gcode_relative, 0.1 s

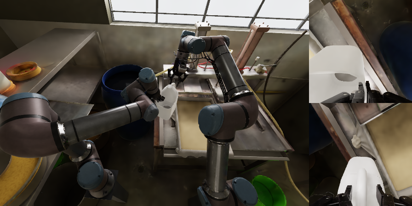R 562 -34 383, -28 14 -95, -42 -91 0, 46. L 478 74 297, 35 -19 -92, 46 89 -1, 5. Camera -128 57 934, 67 4 -74, 9 -100 2

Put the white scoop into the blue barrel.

T1 G91 G1 X2.8 Y-3.1 Z12.0 A-0.3 B0.1 C0.0 S55.2
T2 G91 G1 X0.0 Y0.0 Z0.0 A0.0 B0.0 C0.0 S0.4
